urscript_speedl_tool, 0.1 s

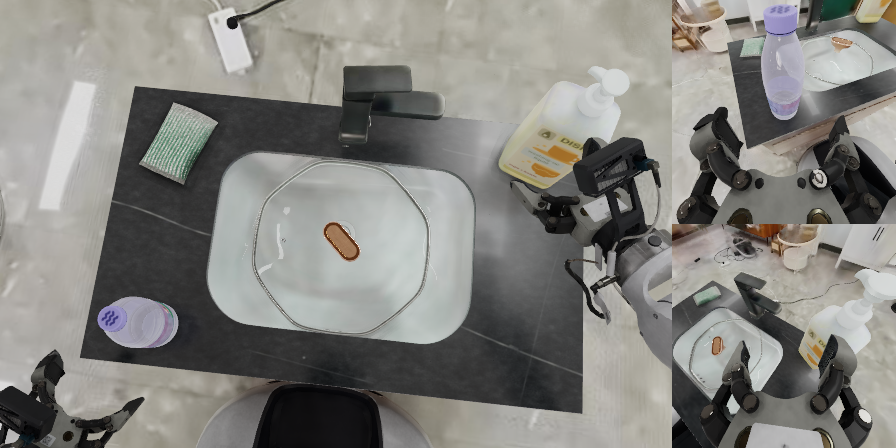R 269 652 222, -44 38 81, 88 0 47, 102. L -325 782 -39, 42 34 84, 89 0 -45, 121. Camera 900, 0 98 22, 100 0 0

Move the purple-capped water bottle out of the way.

speedl(in_tool([0.040, 0.127, -0.046, -0.03, 0.30, 0.05]), a=5) # right
rq_move(38) # right
speedl(in_tool([0.001, -0.003, 0.003, 0.00, 0.00, 0.00]), a=5) # left
rq_move(0) # left
